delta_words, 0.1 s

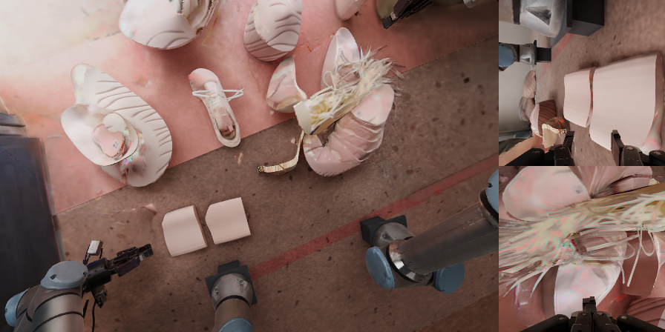R 465 556 336, -31 91 -26, -90 -38 -23, 0. L -261 670 -364, 87 44 22, -43 90 -11, 42. Camera 795, 12 98 -12, 99 -12 0

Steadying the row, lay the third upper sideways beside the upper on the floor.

R right 0 L right 1 up 36 near 1 tipnear 1 tipleft 6 open 1
